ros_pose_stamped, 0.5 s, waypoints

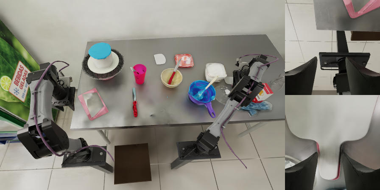R 391 -666 17, 28 -1 -96, -4 -100 0, 43. L 201 371 180, 13 0 -99, 2 -100 0, 50. Camera -169 12 890, 51 -3 -86, -6 -100 0
right_pose: {position: {x: 0.3913, y: -0.6657, z: 0.0166}, orientation: {x: 0.990, y: -0.022, z: 0.139, w: 0.003}}
right_gripper: {position: 0.0428}
left_pose: {position: {x: 0.2012, y: 0.3714, z: 0.1797}, orientation: {x: 0.998, y: 0.008, z: 0.064, w: 0.001}}
left_gripper: {position: 0.0503}

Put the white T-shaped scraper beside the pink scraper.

right_pose: {position: {x: 0.3949, y: -0.6648, z: 0.0166}, orientation: {x: 0.989, y: -0.020, z: 0.145, w: 0.004}}
right_gripper: {position: 0.0363}
left_pose: {position: {x: 0.2014, y: 0.3713, z: 0.1795}, orientation: {x: 0.998, y: 0.008, z: 0.064, w: 0.001}}
left_gripper: {position: 0.0499}
